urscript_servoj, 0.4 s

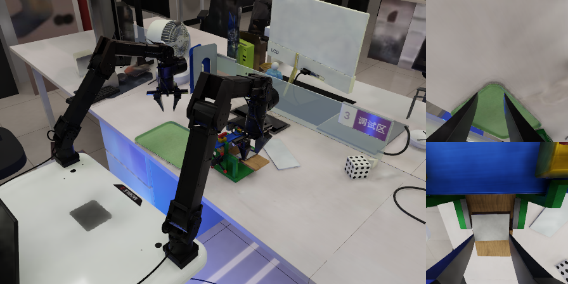R joints 8 111 95 -72 -4 -75, 369 -237 105, -2 7 -100, 99 -10 -3, 55. L joints -6 130 115 -74 0 -55, 442 252 62, -1 -1 -100, 75 -66 0, 40. Camera -377 -765 754, 61 57 -55, 68 -73 0
servoj([0.1393, 1.9422, 1.6570, -1.2534, -0.0620, -1.3139]) # right
rq_move(96) # right
servoj([-0.1122, 2.2648, 2.0064, -1.2849, 0.0018, -0.9560]) # left
rq_move(137) # left

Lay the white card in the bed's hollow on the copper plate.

servoj([0.1383, 1.9455, 1.6508, -1.2192, -0.0498, -1.3144]) # right
rq_move(214) # right
rq_move(136) # left
